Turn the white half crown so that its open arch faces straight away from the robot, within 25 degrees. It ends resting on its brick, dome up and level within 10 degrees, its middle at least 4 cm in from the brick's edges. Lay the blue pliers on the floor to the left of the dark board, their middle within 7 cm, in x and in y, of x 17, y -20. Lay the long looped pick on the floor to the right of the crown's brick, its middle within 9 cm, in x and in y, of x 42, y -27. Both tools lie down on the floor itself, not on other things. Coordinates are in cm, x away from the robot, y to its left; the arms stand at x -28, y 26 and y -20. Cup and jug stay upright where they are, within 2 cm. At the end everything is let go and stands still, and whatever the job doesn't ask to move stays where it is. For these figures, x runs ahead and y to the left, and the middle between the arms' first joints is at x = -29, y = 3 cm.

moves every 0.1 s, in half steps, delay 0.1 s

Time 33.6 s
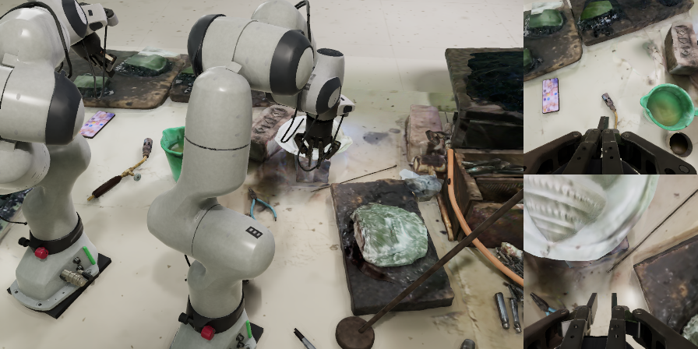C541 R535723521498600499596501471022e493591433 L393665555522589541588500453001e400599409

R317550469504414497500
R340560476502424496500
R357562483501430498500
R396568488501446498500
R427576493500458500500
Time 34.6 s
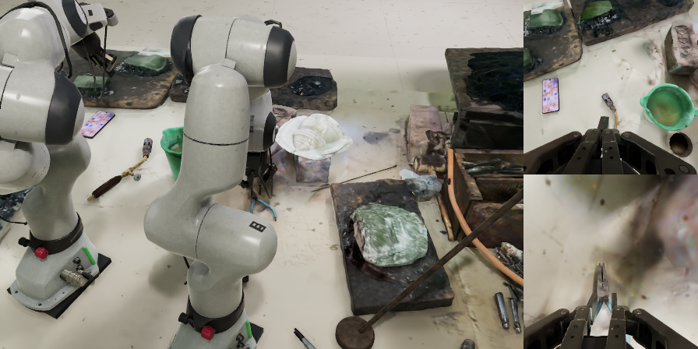C541 R494747517500600500595500531022e486593440 L393665555522589541588500453001e400599409

R504496505
R503492506
R503490506
R503492504
R503492504
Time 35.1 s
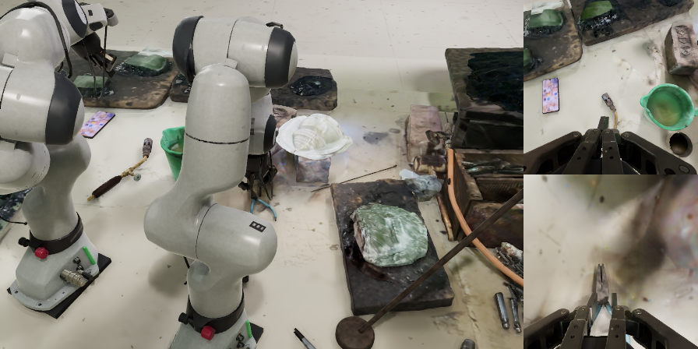C541 R494749517500600500595500531022e487594441 L393665555522589541588500453001e400599409

R504492502
R503494499
R502496496
R501496494
R500496496
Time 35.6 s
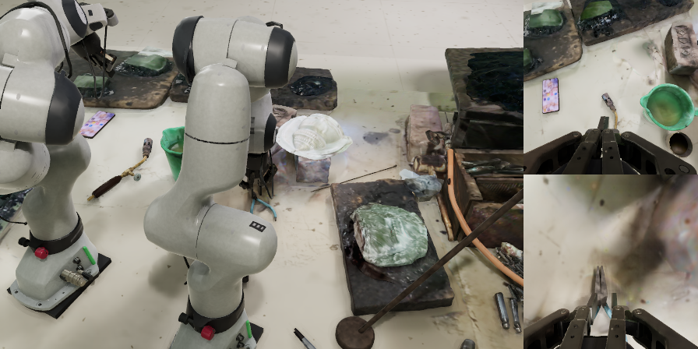C541 R495748518500600500594500533022e487594441 L393665555522589541588500453001e400599409

R500496496
R501496498
R501496498
R501496498
R501496498
R501496498
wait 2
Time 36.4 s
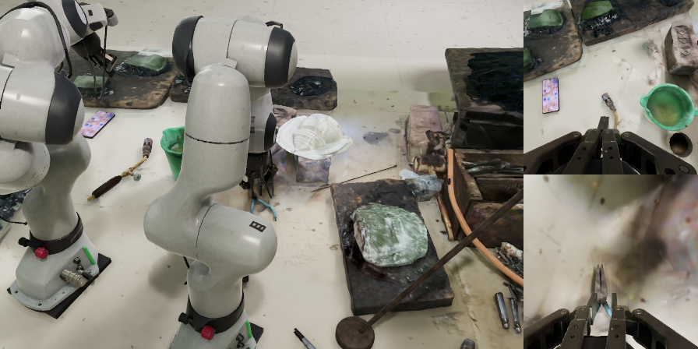C541 R495748517500600499594500533022e487594441 L393665555522589541588500453001e400599409

hold
hold
hold
hold
R494506499502498501524
R491510500502498501524
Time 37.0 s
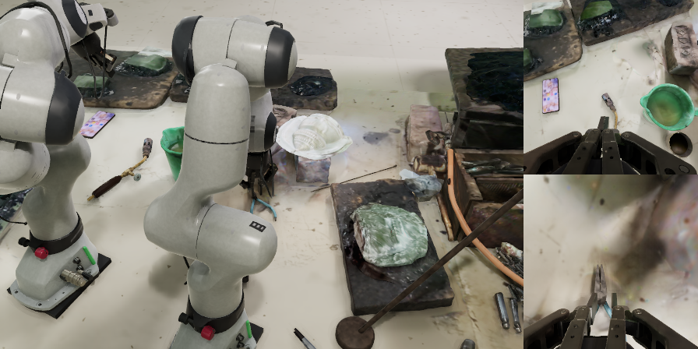C541 R495748517501600499594500533022e487594441 L393665555522589541588500453001e400599409

R487514502502496501524
R487516502502498501511
R489520503
R492524502
R494528503
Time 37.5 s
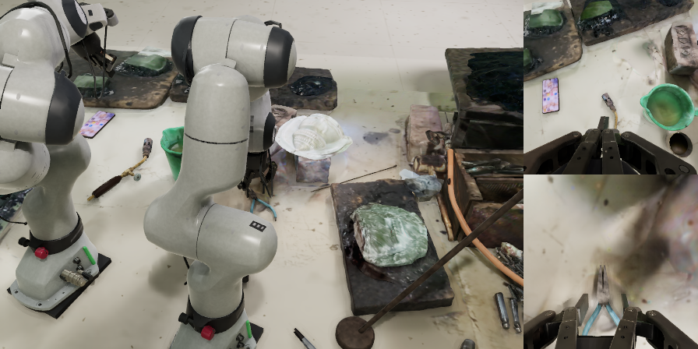C541 R494748517500600499594500535046e486594441 L393665555522589541588500453001e400599409

R495530504
R494530506
R496530507
R496530507
R496528507
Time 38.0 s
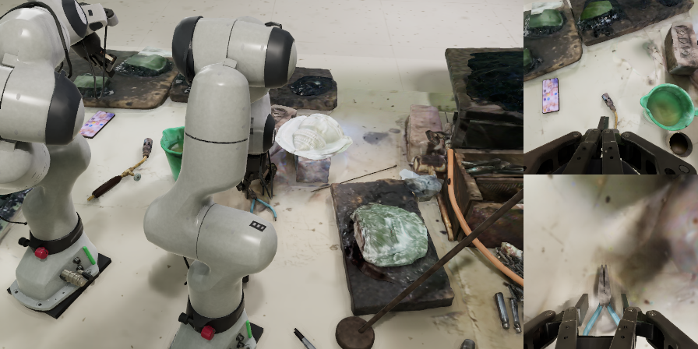C541 R494749517500600499594500535046e487594442 L393665555522589541588500453001e400599409

R495528509
R495528509
R495528509
R497528510
R497528510
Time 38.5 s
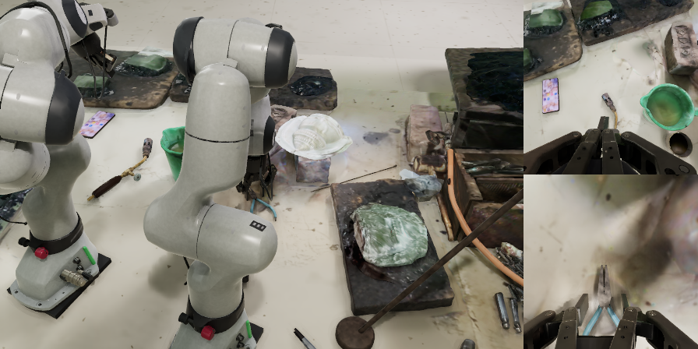C541 R494750517500600499594500535046e487595443 L393665555522589541588500453001e400599409

R497528510
R496528512
R496528512
R496530512
R496530512
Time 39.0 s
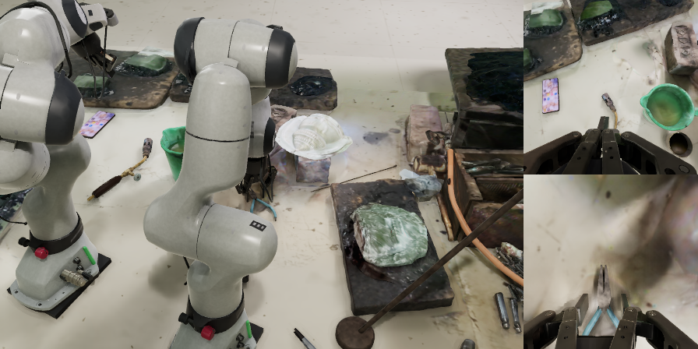C541 R494752516500600499593500536046e487595444 L393665555522589541588500453001e400599409

R496530512
R500500500500500500500
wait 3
R500496500
R500492500
R500492500
R500494500
R499496502
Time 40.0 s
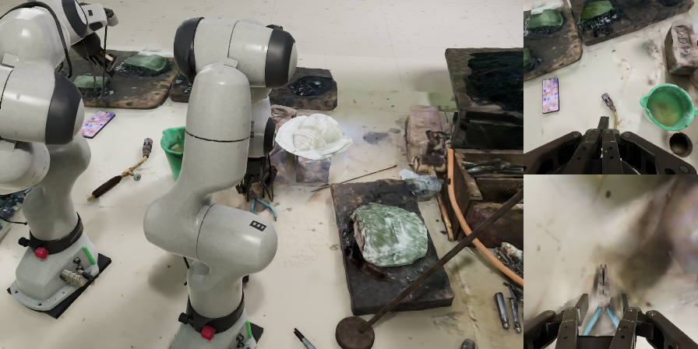C541 R494751516501600499593500536046e487595443 L393665555522589541588500453001e400599409

hold
hold
hold
R498500499500500500460
R498500499500500500460
R500500500500500500460
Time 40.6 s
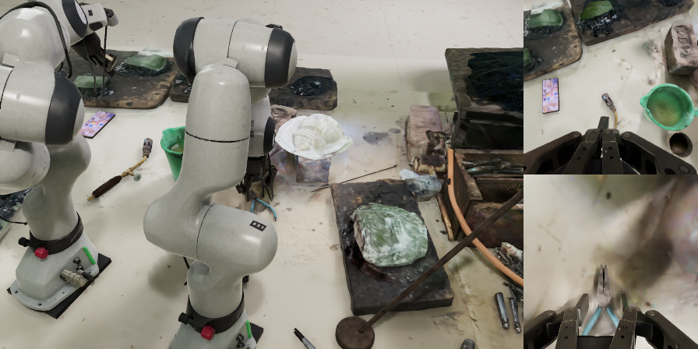C541 R494751516501600499593500536037e487595443 L393665555522589541588500453001e400599409

R500500500500500500471
R501500498500502500481
R500500500500502500481
R500500500500502500481
hold
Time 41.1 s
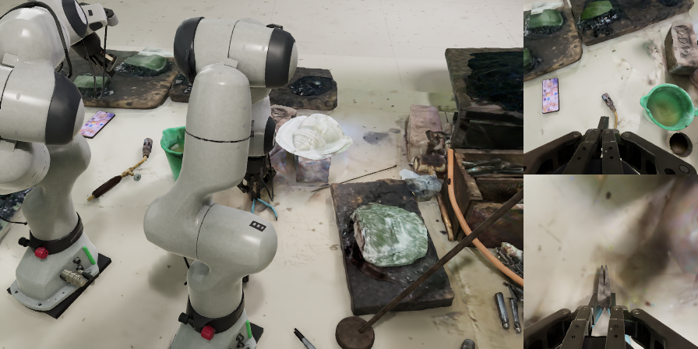C541 R494751516501600499593500536019e487595443 L393665555522589541588500453001e400599409

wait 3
R500482500
R500462500
R514440496
R526422494502500501490
R562428481
R593440470503496504490
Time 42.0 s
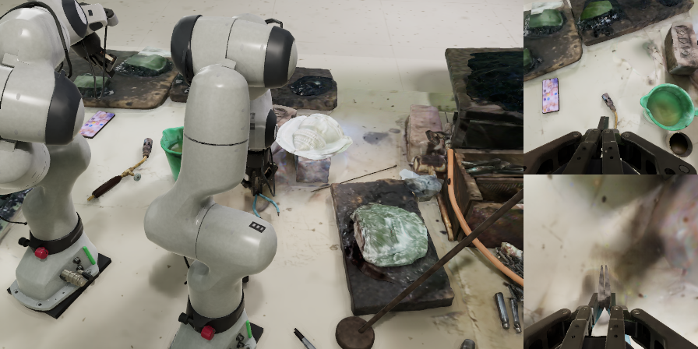C541 R497744516502600498594499535019e487592439 L393665555522589541588500453001e400599409

R618456456503494504490
R632468452504494505490
R613488458503494506490
R589502468502494505490
R548532482502496505490
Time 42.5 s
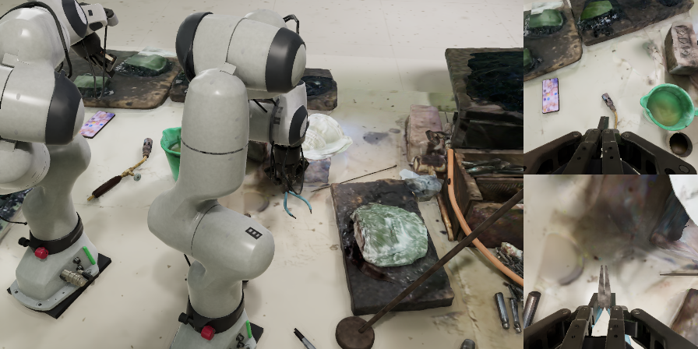C541 R520737509502600499593499537019e490589431 L393665555522589541588500453001e400599409

R520556497503496504490
R501568507503496504490
R498574512504496505490
R501564512
R504552514
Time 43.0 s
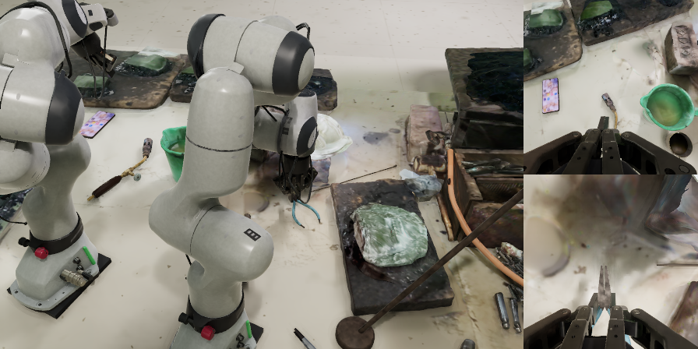C541 R523744506500600499593500537019e494591434 L393665555522589541588500453001e400599409

R508538515
R509528516
R511520517
R511516517
R511514517
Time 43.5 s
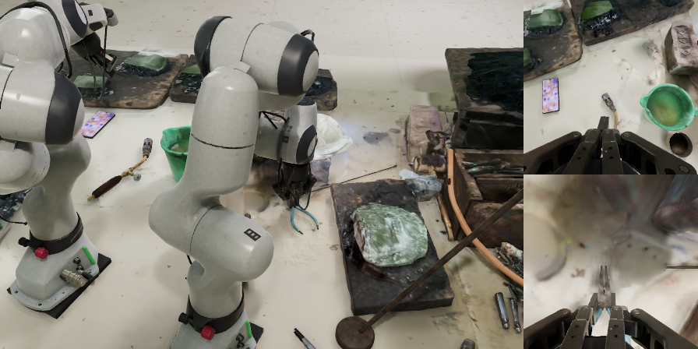C541 R523749506499600499593501537019e496594437 L393665555522589541588500453001e400599409

R511514517
R508514515
R504512514
R499508511
R496502507
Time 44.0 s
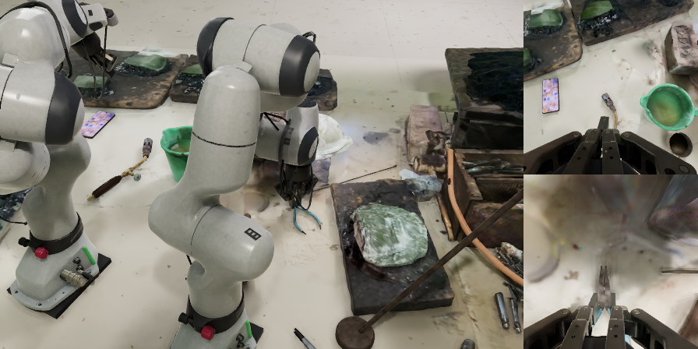C541 R525750507500600500592500539019e497595438 L393665555522589541588500453001e400599409

R496498503
R496496498
R497496496
R499496497
R497496496
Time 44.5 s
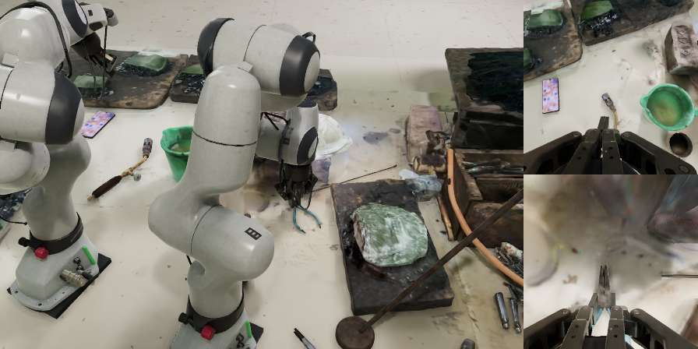C541 R524751508500600501592500539019e497595439 L393665555522589541588500453001e400599409

R497496496
R497496496
R497496496
R497496496
R497496496
R498496495
R498496495
R498496495
R498496495
R498496495
R498496495
R497496496
R499496497
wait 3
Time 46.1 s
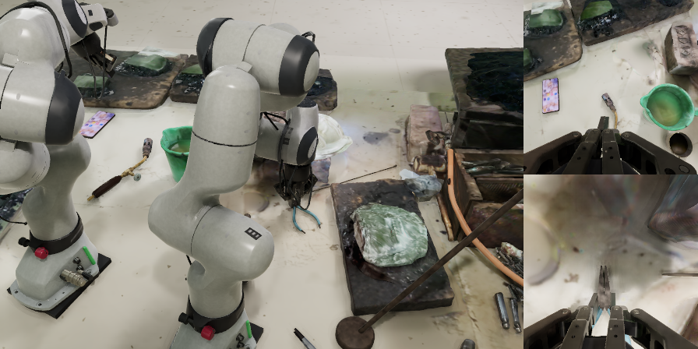C541 R524750508500600501592500539019e497595439 L393665555522589541588500453001e400599409

hold
hold
hold
R500500500498500499515 L500500500500500500540
R500500500500500500515 L500500500500500500540
R502482501500500500515 L500500500500500500540
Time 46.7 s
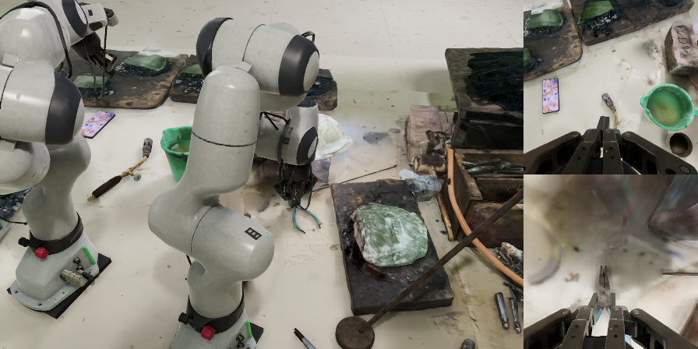C541 R524750507500600500592500539022e496594438 L393665555522589541588500453010e400599409

R501464503500500500508 L500500500500500500534
R497428496 L500500500500500500520
R496398491 L500500500500500500507
R488362471
R481338451
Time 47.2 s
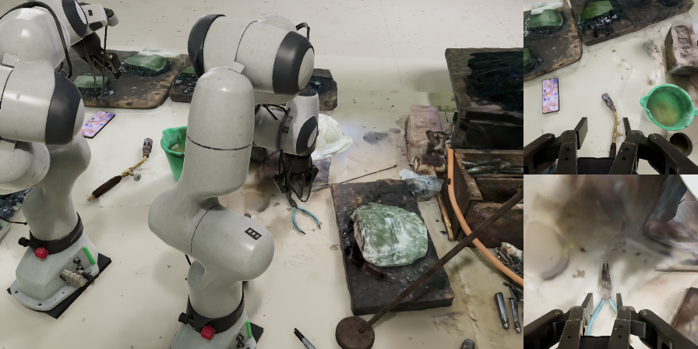C541 R524741508499600500592501539034e492591432 L393665555522589541588500453051e400599409

R472336433
R468342424
R470366429
R475386437
R482416452
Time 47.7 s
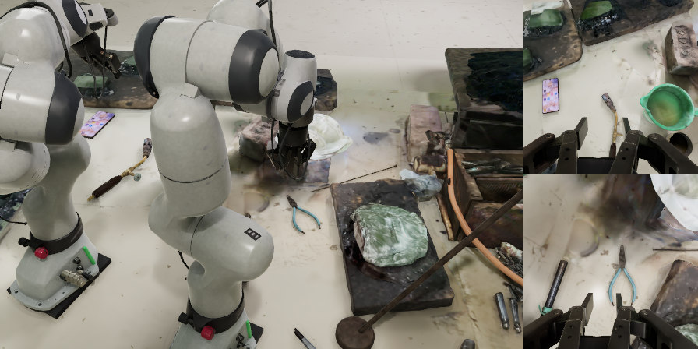C541 R518711498499600499592501539034e477581408 L393665555522589541588500453050e400599409

R487436466
R493466483
R498486495
R503500504
R503504506
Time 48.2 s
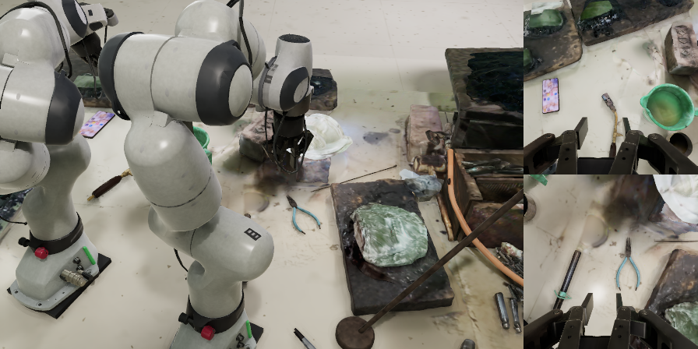C541 R516701491500600500592500539034e468581395 L393665555522589541588500453050e400599409

R504504509
R506502510
R506502510
R506502510
R506502510
R507504508
R505504507
R503502506
